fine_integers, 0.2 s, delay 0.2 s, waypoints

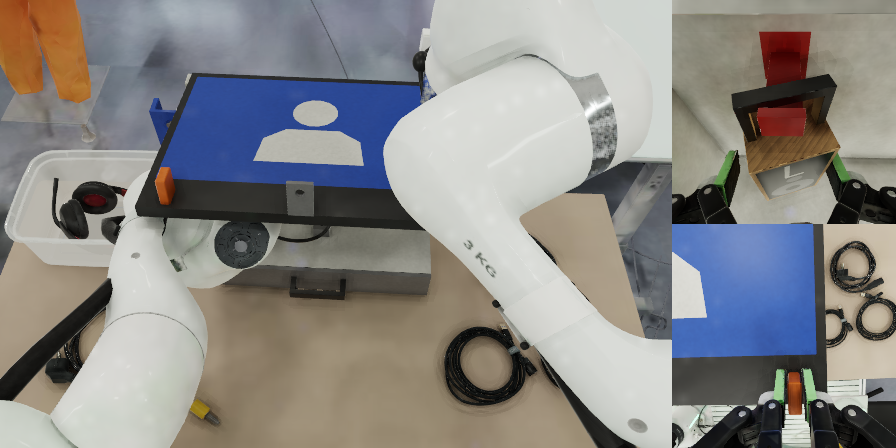R 460 -161 466, 21 0 -98, -4 -100 -1, 14. L 746 90 179, 87 3 -50, 3 -100 0, 77. Camera 24 -54 1009, 58 2 -82, 3 -100 0
46020,-16082,46574,-31211,566,-3384,1364,74628,9014,17890,-27045,-392,-15626,7702

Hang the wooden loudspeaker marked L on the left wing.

45988,-16046,46527,-31231,529,-3359,0,74745,8749,18038,-25825,-3460,-14906,7635
